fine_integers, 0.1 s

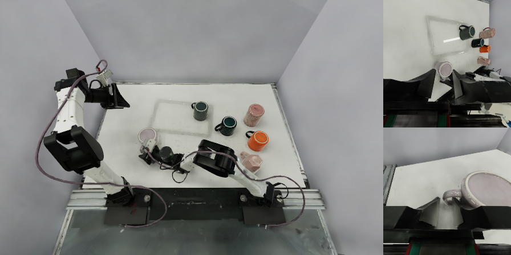R 225 274 36, 35 93 -11, 94 -35 0, 32. L 381 332 242, 50 -58 -65, -25 -81 53, 46. Camera -112 12 858, 51 0 -86, 0 -100 0
22484,27415,3566,-15606,-10847,-14071,3163,38138,33202,24192,23994,-1010,7606,4576

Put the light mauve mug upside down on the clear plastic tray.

22400,27492,4104,-15521,-10850,-14094,2690,38149,33200,24164,23991,-1009,7596,4667
